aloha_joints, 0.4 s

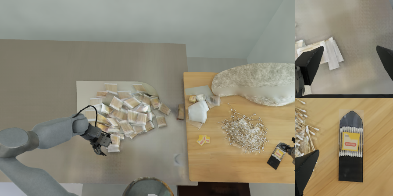R joints -107 5 54 66 108 -40 13, 375 -798 171, 34 -29 -90, -64 -77 1, 98. L joints 130 42 -60 -98 -40 -9 42, 375 209 145, -15 -40 -90, -94 34 1, 76. Camera -1 14 1424, 49 -1 -87, 1 -100 2
[2.277, 0.726, -1.045, -1.714, -0.703, -0.149, 0.740, 0.77, -1.868, 0.091, 0.936, 1.159, 1.889, -0.691, 0.228, 1.00]

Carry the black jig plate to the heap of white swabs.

done
